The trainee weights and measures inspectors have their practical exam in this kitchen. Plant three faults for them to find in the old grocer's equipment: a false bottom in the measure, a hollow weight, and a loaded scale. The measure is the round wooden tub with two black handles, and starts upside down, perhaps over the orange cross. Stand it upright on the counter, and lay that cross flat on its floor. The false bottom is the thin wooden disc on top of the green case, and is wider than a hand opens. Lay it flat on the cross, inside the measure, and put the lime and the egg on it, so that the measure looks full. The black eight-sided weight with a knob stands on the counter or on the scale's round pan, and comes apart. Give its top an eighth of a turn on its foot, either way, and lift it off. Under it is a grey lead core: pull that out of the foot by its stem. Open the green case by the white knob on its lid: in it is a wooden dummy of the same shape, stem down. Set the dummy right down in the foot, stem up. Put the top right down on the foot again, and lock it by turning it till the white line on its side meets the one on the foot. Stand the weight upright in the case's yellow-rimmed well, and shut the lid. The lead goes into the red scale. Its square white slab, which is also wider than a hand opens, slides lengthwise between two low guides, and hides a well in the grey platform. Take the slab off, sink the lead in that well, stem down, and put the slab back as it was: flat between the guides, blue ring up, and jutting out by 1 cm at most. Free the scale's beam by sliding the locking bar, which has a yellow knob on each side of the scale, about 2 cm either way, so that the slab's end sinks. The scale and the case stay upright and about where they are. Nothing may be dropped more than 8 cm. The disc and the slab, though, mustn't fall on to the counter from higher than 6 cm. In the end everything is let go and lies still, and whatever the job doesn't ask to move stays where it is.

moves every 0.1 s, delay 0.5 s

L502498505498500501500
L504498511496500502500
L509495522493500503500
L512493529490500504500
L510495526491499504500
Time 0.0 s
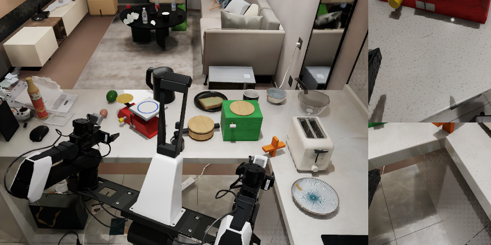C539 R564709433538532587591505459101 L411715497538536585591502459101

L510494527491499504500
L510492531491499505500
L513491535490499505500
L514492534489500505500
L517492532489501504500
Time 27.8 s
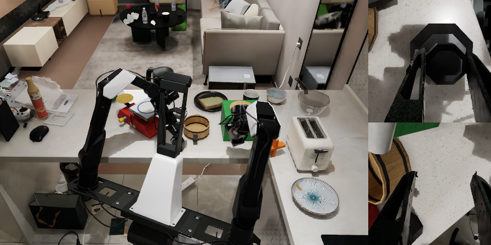C539 R548729498485579560527561426043 L488730506547586481463500407030

R526501488500514514500 L497501500500482501490
R527502488500514514500 L497501499500483501490
R527503488500514513500 L497501499500483501490
R527504489500513513500 L497501499500483501490
R526504490500513513500 L497501498500483501490
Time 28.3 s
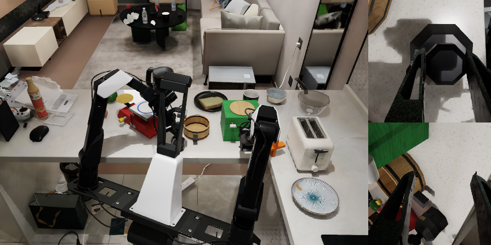C539 R558729491479573565493565424043 L488730507551586497495500400030

R527506490499514514500 L497500498500482500490
R527507490499513514500 L497500498500483500490
R528507491499513514500 L497501498500483501490
R527507492499514515500 L497501499500483501490
R527508492499514515500 L497501498500487501490
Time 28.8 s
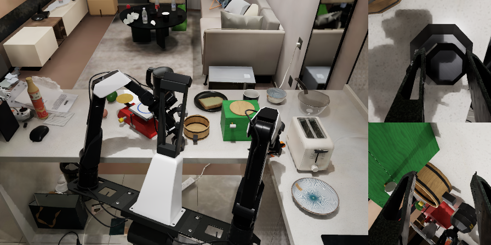C539 R570728486476566571459560431043 L488730507550586514527500404030

R527508492499513514500 L498501498499491501490
R527508493499513514500 L498501498499495501490
R526508494499513515500 L498501497
R526508495499512515500 L498497497
R527507496499512515500 L498492498
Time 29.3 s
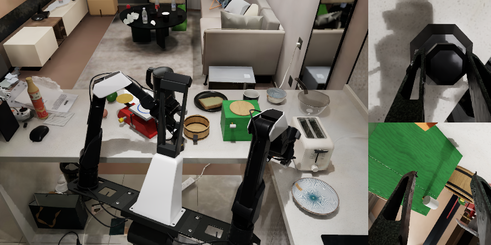C539 R582729483475559577430544444043 L488730508543586529556500417030

R527507496499512515500 L498486498
R526507496499512514500 L499481499
R519507497499509510500 L501476500
R512506498500505506500 L502473502
R507504499500503504500 L502475502501500497490
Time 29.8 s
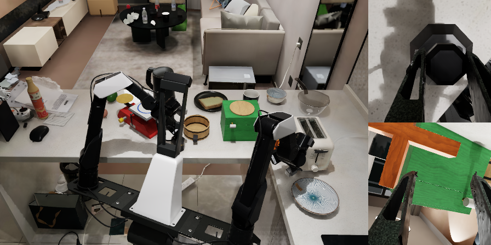C539 R593731481477553581410521461043 L487730508540587530559500419030

R506503499499503503500 L502479502501500497490
R505502499500502502500 L501482502
R504502499 L501484502
R502503499 L501484502
R501502500 L501483502
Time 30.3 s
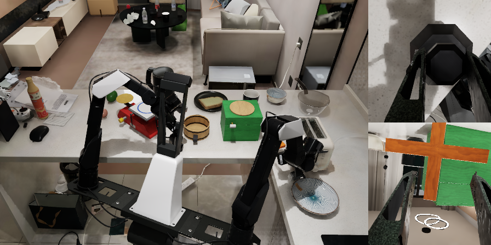C539 R601733480479550584404505473043 L486724507538588528558501419030

L501483502
R501502499 L501485502500499497490
L501489502
L501492502
L501492502
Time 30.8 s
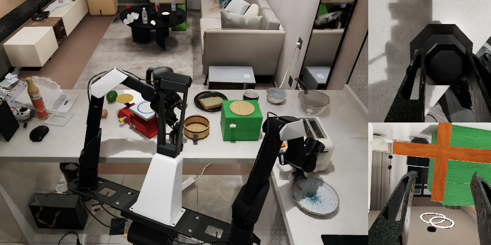C539 R602733480480549585403504475043 L486720506538588528558501418030

L501492502
L500493502
L500495501
L500497500
hold
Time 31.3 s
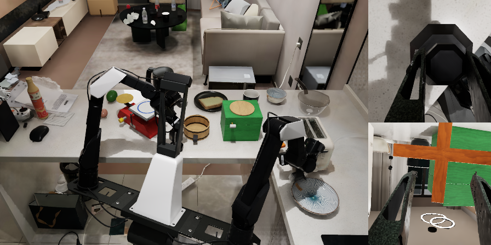C539 R602733479480550585403504475043 L487718507539588528558501418030

hold
hold
hold
hold
hold
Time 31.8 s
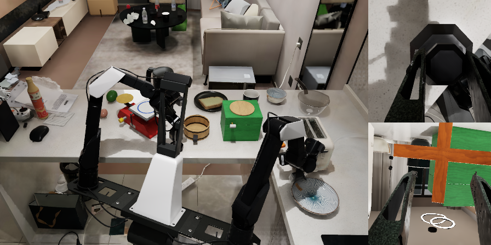C539 R602733479480550585403504475043 L487716507540587529558500419030

R499498504 L494499499
R498497508 L488497498
R495495516499501500500 L476500496499499500490
R493494522 L467505495
R492493520 L470506496
R494497517 L471512499
R495501516 L471517500
R495502517 L464521500501500502490
R496502511 L477514500
R497503507 L478514501
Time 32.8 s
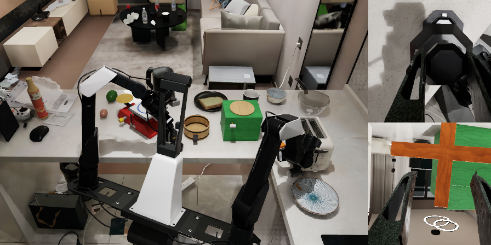C539 R601732486481550584403503476043 L476717505540587528559499419030

R498504506 L476518501501499499490
R498504507 L469522500
R499502505 L477524499
R499501502 L485524501
R500500501500501500460 L492521501
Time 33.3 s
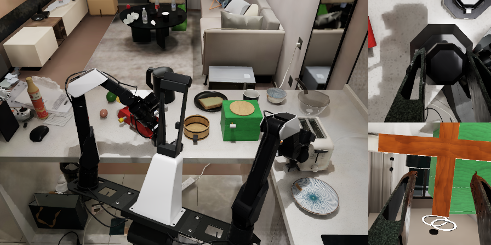C539 R599732491481550584403503476043 L465724504542586528558499418030

R500500501500501500460 L495519500
R499501501500500500470 L498512500
R499501500499500501486 L498507500
R499500500500500501486 L499503501500500501527
R499501500500500500486 L499503500500500501527
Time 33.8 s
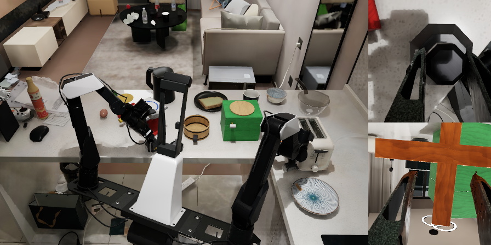C539 R599733493481550584403504476029 L456733504542586530559499419030

L498503500500500501522
L498504499500501501505
L498503500
L498502500
hold
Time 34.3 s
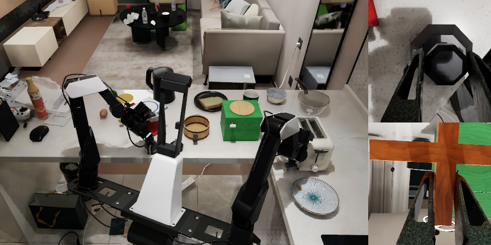C539 R599733493481550584403503476014 L456736504542586530559499419053

R500493500
R500486500
R494476500500498499490 L499495499
R489466501502496495490 L499489499
R477470502505492491490 L497477499
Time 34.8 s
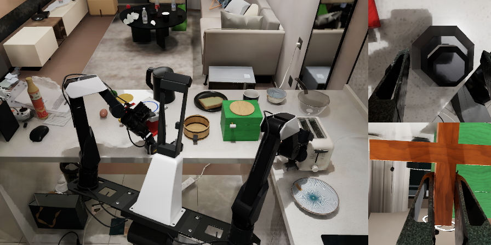C539 R599733493481550584403503476014 L456736505542586530559500419055

R467479501506489489490 L496466499500499497500
R469488499504491492490 L497468500500499496500
R473491499504492492490 L493468503501500495500
R473491500505490491490 L488467506501499494500
R471492499505490491490 L486464508502498492500
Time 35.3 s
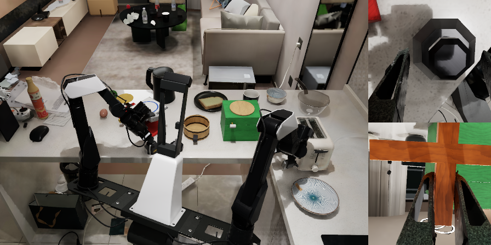C539 R594726493479551583405507471014 L454734504540587529558500419055

R473492499504490491490 L489467517503498492500
R473492499504489491490 L492471525504498493500
R476492500504490492490 L492474529505496495500
R477493500504490492490 L495480533504495496500
R477493499504490491490 L498484537504495496500
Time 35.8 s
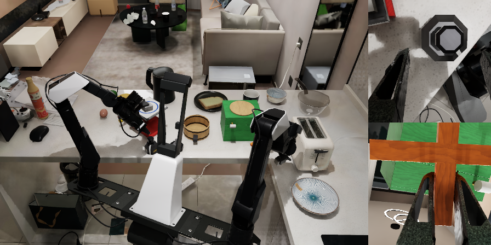C539 R580724492472550582413522457014 L450718505546584530559496419055

R477493499504490492490 L498487538505494497500
R477493499504490492490 L498491539504494498500
R479493500504490491490 L498491539503494497500
R480493500504490492490 L498491539502493497500
R478493500504488491490 L496491539502492497500
